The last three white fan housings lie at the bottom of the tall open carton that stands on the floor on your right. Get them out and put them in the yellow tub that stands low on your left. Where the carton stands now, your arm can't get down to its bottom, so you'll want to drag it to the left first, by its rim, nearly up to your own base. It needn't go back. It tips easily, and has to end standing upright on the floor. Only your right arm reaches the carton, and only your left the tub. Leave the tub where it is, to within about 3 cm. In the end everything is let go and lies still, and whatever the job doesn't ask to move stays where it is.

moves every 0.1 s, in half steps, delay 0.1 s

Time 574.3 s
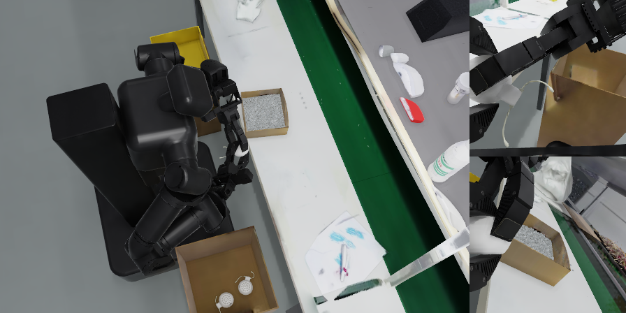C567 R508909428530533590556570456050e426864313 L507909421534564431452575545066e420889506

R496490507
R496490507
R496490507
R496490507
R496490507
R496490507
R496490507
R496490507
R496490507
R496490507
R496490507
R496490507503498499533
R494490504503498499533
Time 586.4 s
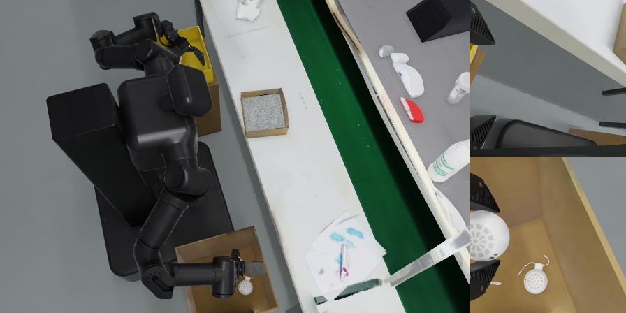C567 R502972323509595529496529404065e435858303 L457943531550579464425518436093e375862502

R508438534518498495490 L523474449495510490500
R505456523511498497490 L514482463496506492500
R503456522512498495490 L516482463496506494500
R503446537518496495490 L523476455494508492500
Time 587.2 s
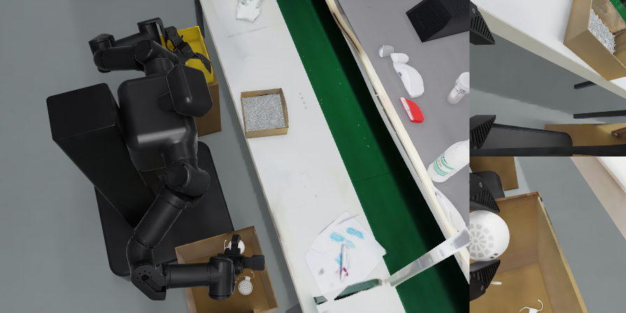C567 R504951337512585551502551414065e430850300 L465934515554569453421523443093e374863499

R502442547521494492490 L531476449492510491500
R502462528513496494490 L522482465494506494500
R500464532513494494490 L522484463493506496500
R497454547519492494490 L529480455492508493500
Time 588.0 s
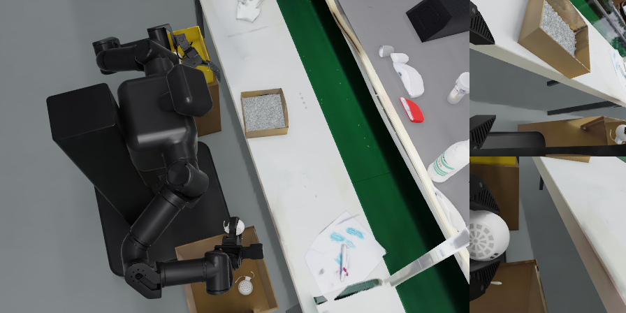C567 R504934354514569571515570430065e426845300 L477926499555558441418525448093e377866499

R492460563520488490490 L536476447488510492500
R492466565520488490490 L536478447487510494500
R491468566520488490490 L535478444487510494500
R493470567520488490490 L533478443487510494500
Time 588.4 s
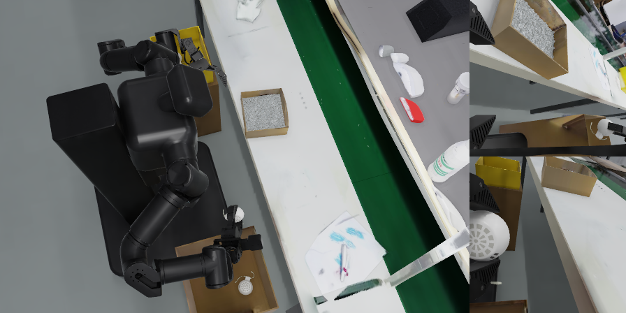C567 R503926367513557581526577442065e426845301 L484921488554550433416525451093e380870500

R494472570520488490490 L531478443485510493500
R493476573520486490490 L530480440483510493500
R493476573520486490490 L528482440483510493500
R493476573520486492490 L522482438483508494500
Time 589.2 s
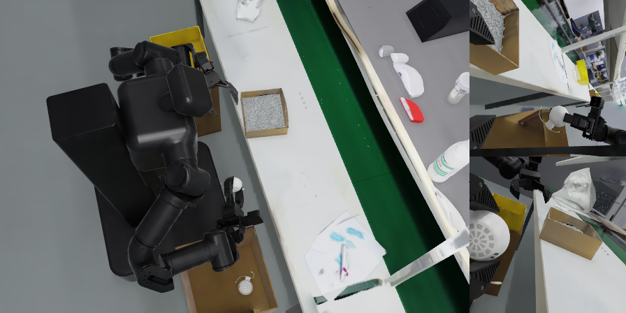C567 R500918395503531595546584471065e431855303 L494913464549527417413521456093e388878497

R497482573518486489490 L503486432482508496500
R497480573520486492490 L501488431482508496500
R499480573520486492490 L499488432482508498500
R499480567518488491490 L499490439484506499500
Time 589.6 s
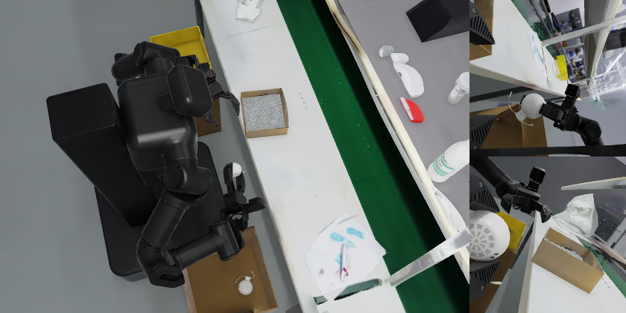C567 R500914410495519598554583487065e437863306 L495911450545515412411518458093e391882493

R499486542513492494490 L498494460490504499500e507512477
R502488534512492495490 L500496466494504498500
R502488534509492497490 L502498467494502498500
R502486532509494497490 L504498468
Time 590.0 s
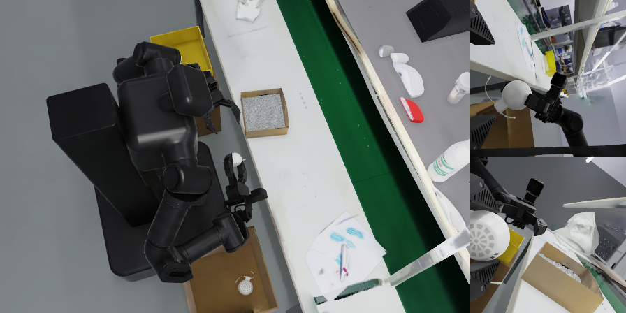C567 R500912419490510599558582498065e442870309 L495909441542508410410516459093e392885488

R502488526509494497490 L504498474496502501500
R501492521507496498490 L502496480e504500508
R501492517505496497490 L501498484e503498511
R499494515 L498500487498502499500
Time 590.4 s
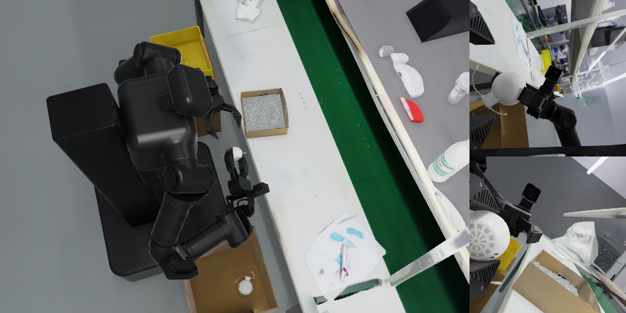C567 R500910424486505599559580504065e445873311 L496909437542506409410515459093e393886487

R500494513504498499490 L500498487
R501494511504498499490 L501500490
R501494511504498499490 L501498490
R501494511505498497490 L502498488498500499500
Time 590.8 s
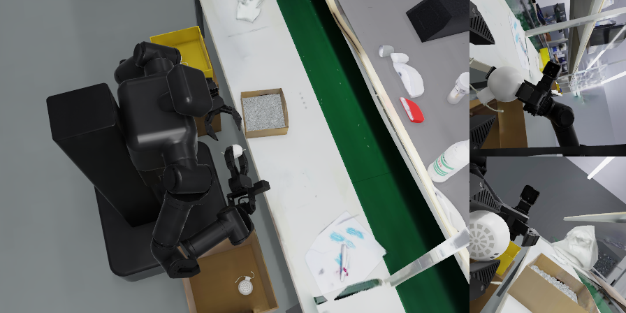C567 R500909426485503599560580507065e446875313 L496909435541505409410515460093e394886487

R499496508 L501498490
R499498504 L499500496e503498511
Le502498513
hold
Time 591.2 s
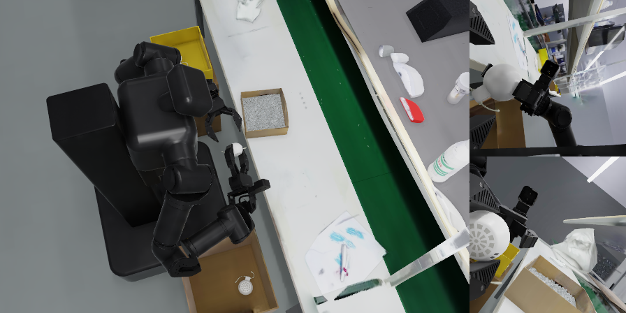C567 R500909427484502599560579508065e447876314 L496909433541504409410515460093e394886488

hold
hold
hold
L502498494507498504490
L502496488513494511490
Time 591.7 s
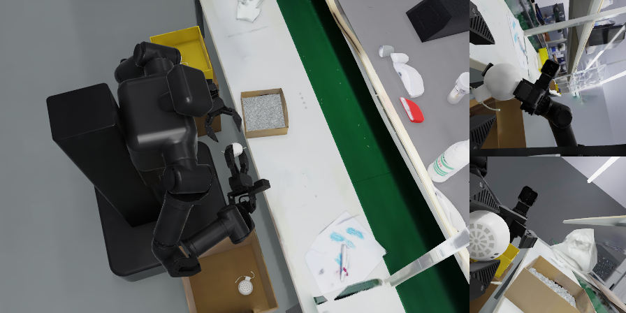C567 R500909427484501599560579509065e447876314 L496909433541505409410514460092e393885488

L501490485518492514492
L501490484522490516500
L502486482522490516500
L501486484520492515500
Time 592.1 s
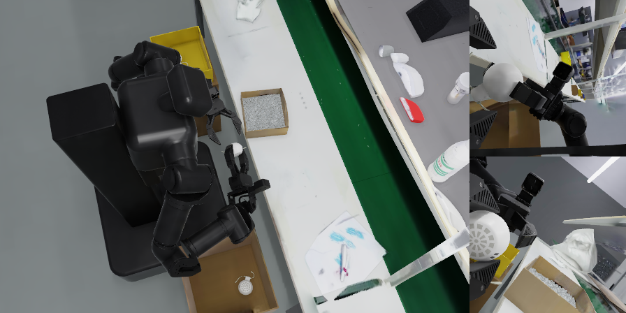C567 R500909427484501599560579509065e447876314 L497908430546523414411510455084e387881488

L500488487516494509500
L500488487511496506500
L500494487510496508500
L499494489512496508500
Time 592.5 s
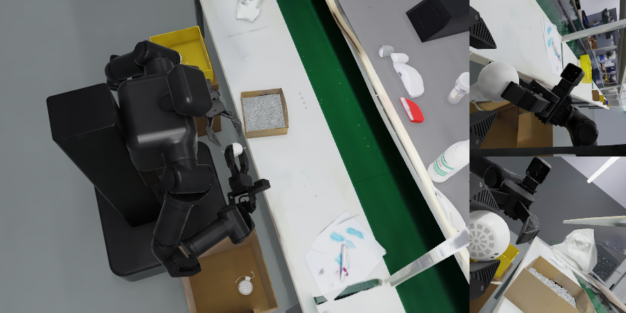C567 R500909427484501599560579509065e447876314 L498907428548536420413509452084e384879488

L499492489510496508500
L499490489508496507500
L499492489508498507500
L500494494
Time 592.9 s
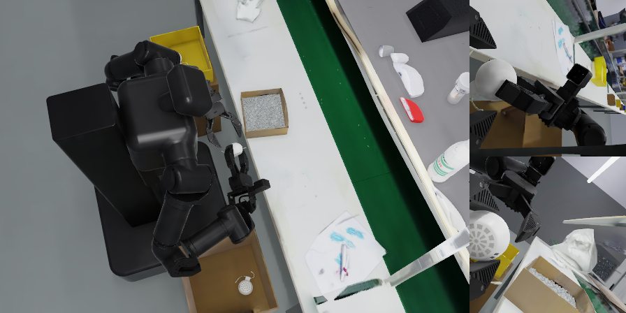C567 R500909427484501599560579509065e447876314 L498906426548545425414507450084e384879488

L499496496
hold
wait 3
L507506492500500500495
L512512483500500500495
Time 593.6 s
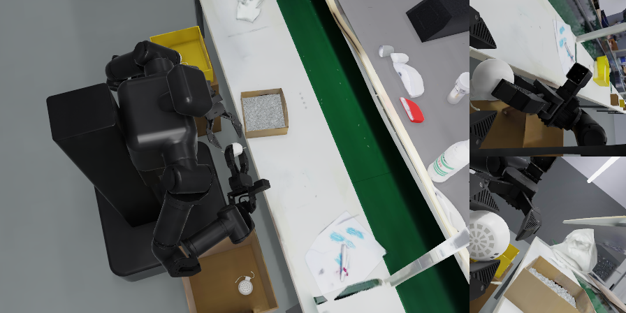C567 R500909427484501599560579509065e447876314 L498906425547546425414507450083e385879488

L512510483
L509508486
L508508488
L508506490
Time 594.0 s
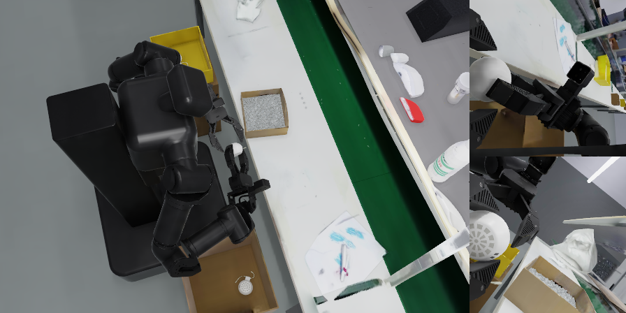C567 R500909427484501599560579509065e447876314 L500908422547547425413507450079e387881487

L507504492
L507504492
L506504496
L506504496
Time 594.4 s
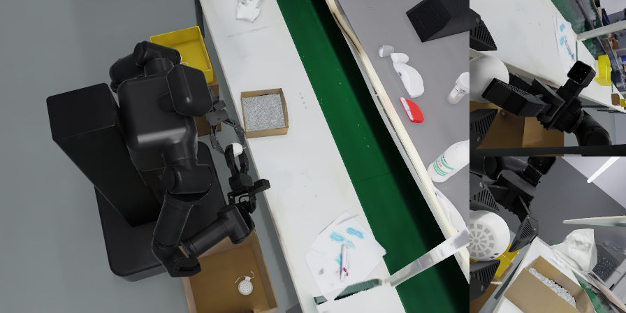C567 R500909427484501599560579509065e447876314 L501909420547547425413507450079e389883486

L506504494
L506504494
L503502497500498500461
L502500501500498500461
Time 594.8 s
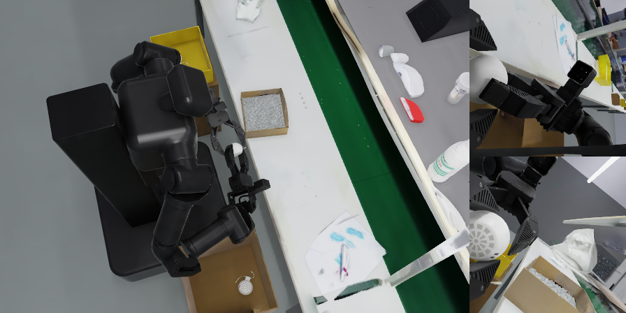C567 R500909427484501599560579509065e447876314 L502910419547547425414507450071e389883486

L500500500498500499470
L501500498498500499476
L501500498500500500476
L500498500500500500476
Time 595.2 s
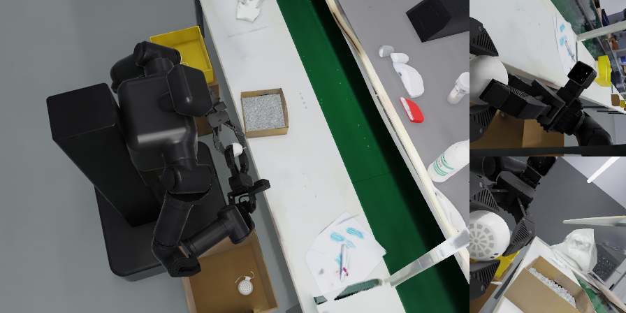C567 R500909427484501599560579509065e447876314 L502910419547546425414507450065e389883486

hold
hold
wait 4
R501500498500498500526
R501500498500498500526
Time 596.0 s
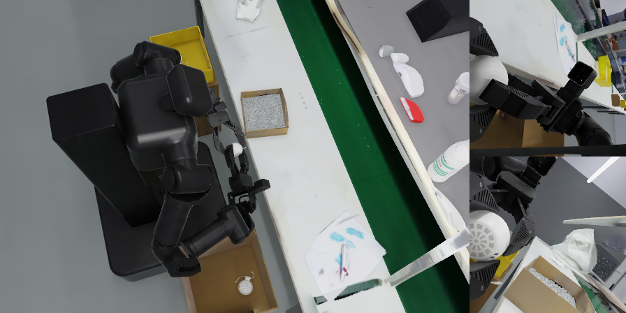C567 R500909427484501599560579509066e447876313 L502910419547546425414507450065e389883486

R503502472497502503522 L492502525501500503490
R505502445494504504509 L482502549501502503490
R502506429489508509500 L481516565504504506490
R496508427484512516500 L480528569508506509490
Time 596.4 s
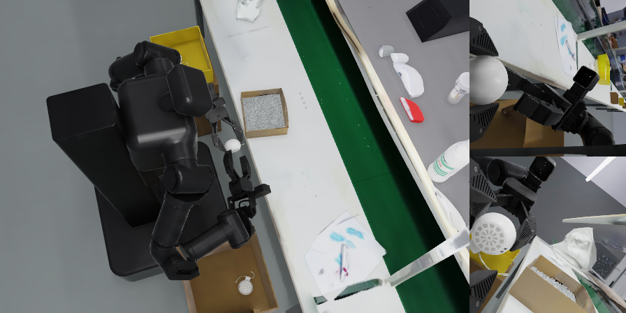C567 R501908421486503599558581506089e445872310 L500910425545547424413506452065e388881488

R492508432484512516500 L483530566508506507490
R493508439484514516500 L483532564508506507490
R493510443484516518500 L481536565510506508490
R493510445484514516500 L482536563510506508490
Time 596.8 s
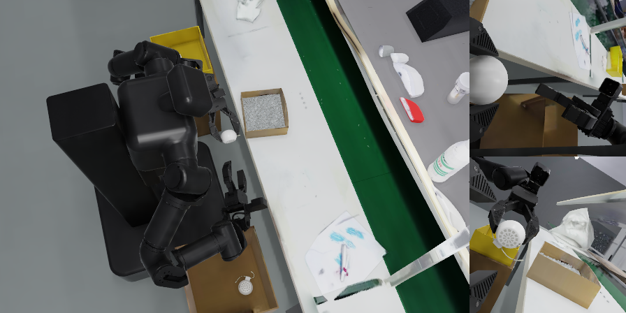C567 R499909408494512599548587492089e438863305 L495915437538552424410503457065e387879495

R494512446486514517500 L480536561510508508490
R496512446486516517500 L480538563511508506490
R498512449486514517500 L482534562511506504490
R498514447486514517500 L478532562512506502490
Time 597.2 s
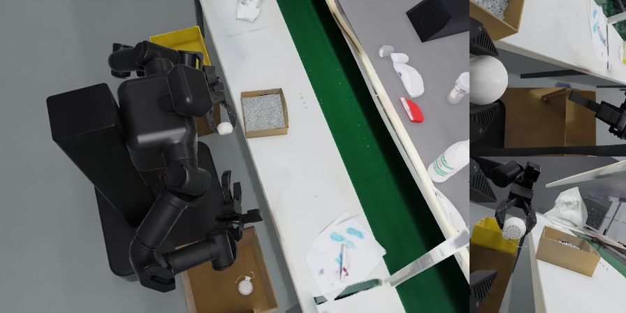C567 R498911398503521598535591479089e431855303 L491922449531559426407502463065e387876501

R501518444484516516500 L475532565513508500490
R500516448486514517500 L475532563513506500490
R503518446486514517500 L475528563513506498490
R506522441484516518500 L470524566516506497490
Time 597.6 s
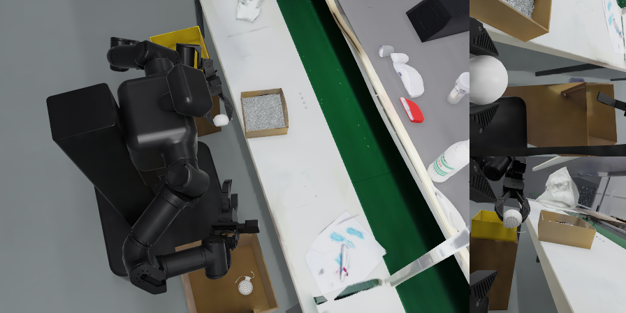C567 R498915386510533594519592466089e426849302 L485928463528565430405507469065e386871506

R506522443486516517500 L473524565516506497490
R508524444486514517490 L471522564516506497490
R508528442486516518490 L470520568516506495490
R510526444486514517492 L468520565516504495490
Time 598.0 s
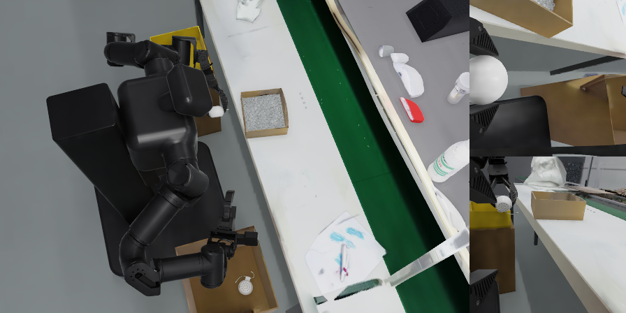C567 R499920375516543589502590456083e425845302 L480932476527572436404514475065e383867509

R508530444484514516500 L468518565517504493490
R510534442484516516500 L470516568518506491490
R509532446487514515500 L472516567517506493490
R510536449485514514500 L472516567517504493490
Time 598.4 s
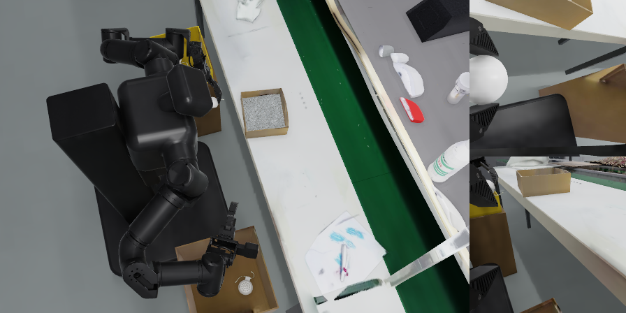C567 R501925366519553583488585448080e425844301 L474934487529576442404522481065e380863510

R511540447484516516500 L472514569520504492490
R512538449487516515500 L470514566519504494490
R512544449485516514500 L472512567517504493490
R512548451485516514500 L473514569517504493490
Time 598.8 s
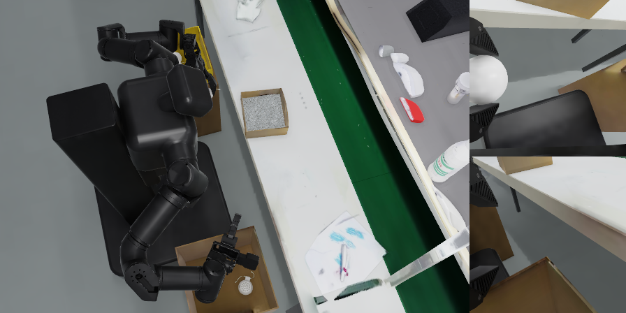C567 R503933355521564574473577442080e426844300 L468937500531581451405530489065e378860510

R510546455487514515500 L474514567518504495490
R512550456487516515500 L474512567518504497490
R512554456485516514500 L475512570518506497490
R510552461486516512500 L476514568518506497490
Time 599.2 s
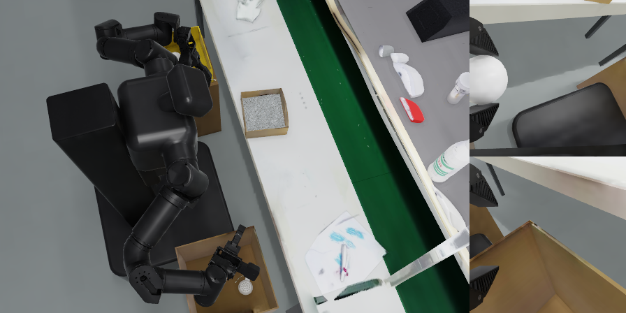C567 R505944346522574564458566438080e429845299 L463940513532586460406534497065e378858511

R512554462486516510500 L478512569516504497490
R510558461486516512500 L479512571518504497490
R510556463486516512500 L480512569517504499490
R511556466484516510500 L482512568515504499490
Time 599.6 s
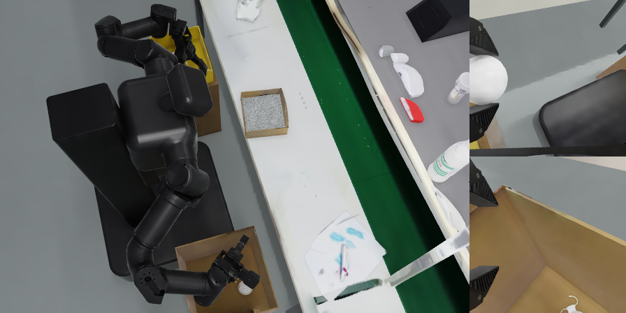C567 R506956337521583552445554437080e431849300 L458942526532590469407535506065e379857513

R509560465485518508500 L481512572517502499490
R509560467485518508500 L482512570516502501490
R509560467483518507500 L482512568516502501490
R510560470484518505500 L483512572518502502490
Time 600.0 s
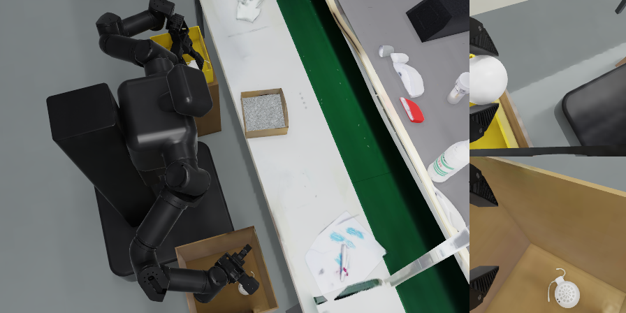C567 R508968329522590538434542438080e432855302 L453945540531593479407534513065e380856516

R505560470484516505500 L482510568516502503490
R505560470484516505500 L484508568516502503490
R507560471482518505500 L481512572518502504490
R504558474482518503500 L483510566516500503490
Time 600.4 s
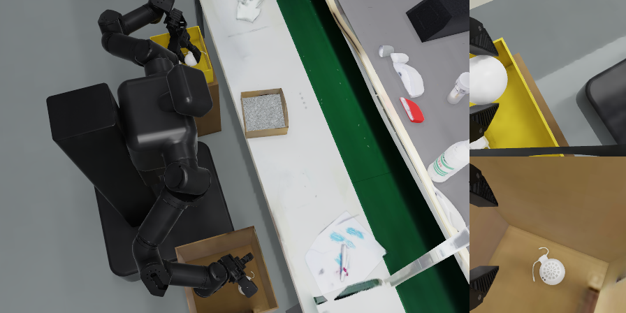C567 R509981321522595523425531442080e432863307 L449948553528596490406529519065e383856518

R505558477483518501500 L485510567516500503490
R502562473481518500500 L482512570518500504490
R504560476483516501500 L483510566516500503490
R503562478483516501500 L483512566516500503490
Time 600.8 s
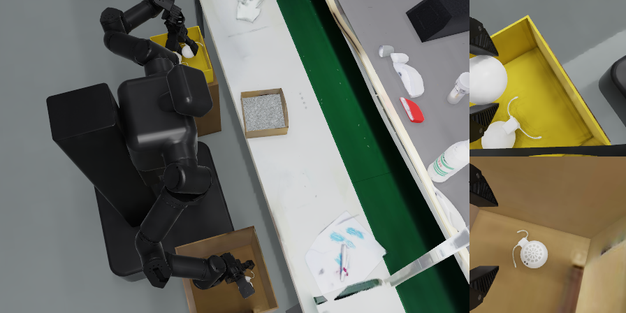C567 R509993315523597506417523448080e433871315 L444951567525597501406524523065e385856521

R506562475482518498500 L482514568517498506490
R504558482486516498500 L485514560515498505490
R502538492492508499500e522518511 L492510537510500503490
R504532493494506500500e525512502 L493512527506500502490
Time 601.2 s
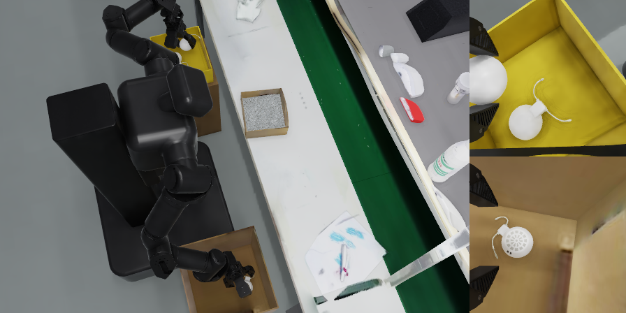C567 R509999309523597492412517456080e437878322 L441954579521597512405518525065e387855523

R508532488494504498500 L493516527506500502490
R507530492496504499500 L491516527508498502490
R505524491496504499500 L495514522506498502490
R504520495 L497512516504500501490
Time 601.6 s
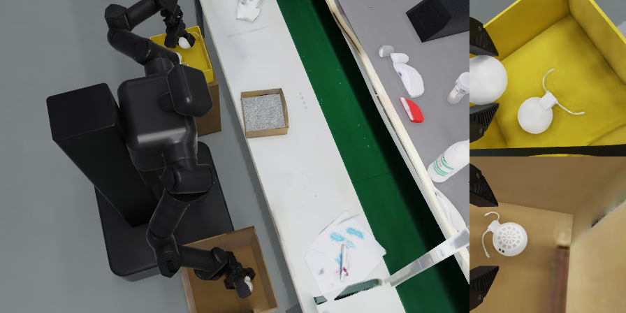C567 R510999307524596487411516458080e441881324 L439957584520597516404515525065e389855524

R503516497496502499500 L497508516
R503514497 L498506512504500499490
R502512501 L498506512
R504510495497502501500e516502495 L498506508
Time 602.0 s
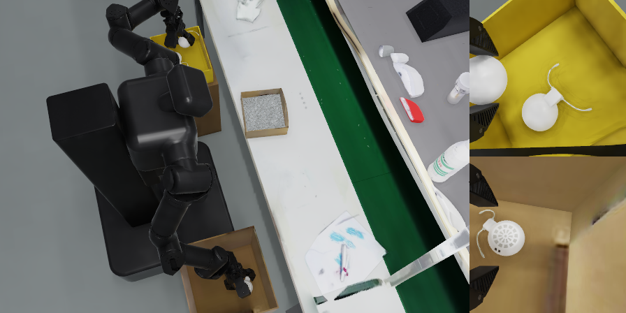C567 R510999307524596485410516459080e444883325 L438959586520596518404515526065e389856525

R504510495e516502495 L496504511502500501490
R505510497 L498504512504500501490
R503506497 L499504508
R505502497 L501502504
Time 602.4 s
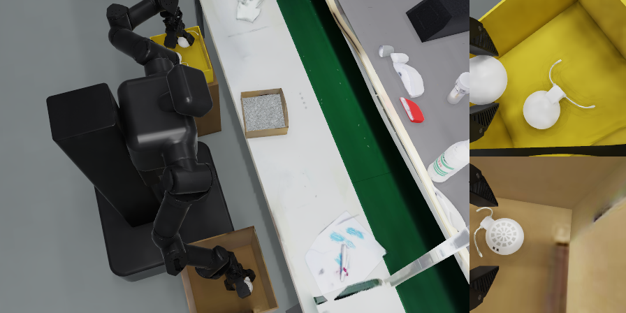C567 R510999306523596484410515459080e446883325 L438960588519596519404514526065e390856525

R503500497 L501500504
R503500497 L501500504
R503500497 L501500504
R503500497
hold
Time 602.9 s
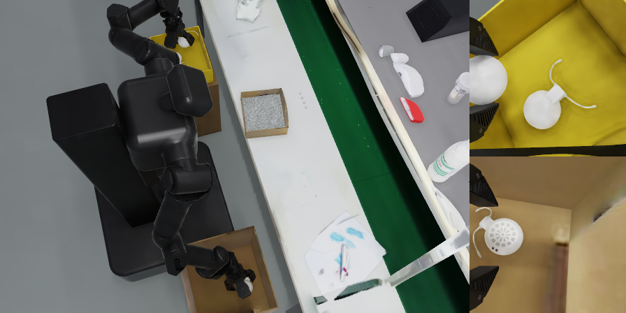C567 R510999306523596484410515459080e447884325 L438960588519596520404514526065e390856525

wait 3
R504518495 L503520505
R507534492 L503542509
R511546491 L500560506
R515554492 L500568506
